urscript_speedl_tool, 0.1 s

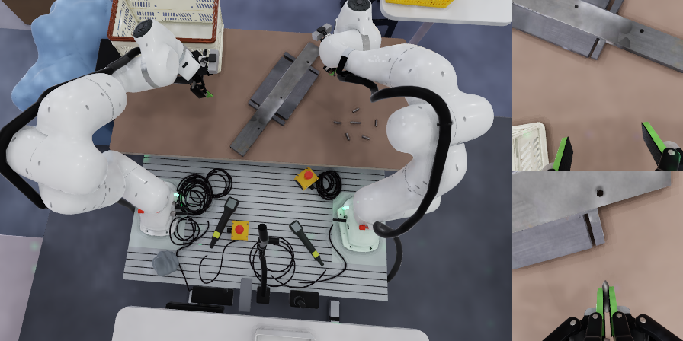R 310 1102 698, 0 100 0, 73 0 69, 8. L -165 1044 600, 42 91 0, 0 -1 -100, 88. Camera 1182, 1 97 25, 100 -1 0

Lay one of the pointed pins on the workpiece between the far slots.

speedl(in_tool([0.278, -0.063, 0.041, -0.04, -0.02, -0.36]), a=5) # right
rq_move(255) # right
speedl(in_tool([0.000, 0.000, 0.000, 0.00, 0.00, 0.00]), a=5) # left
rq_move(0) # left
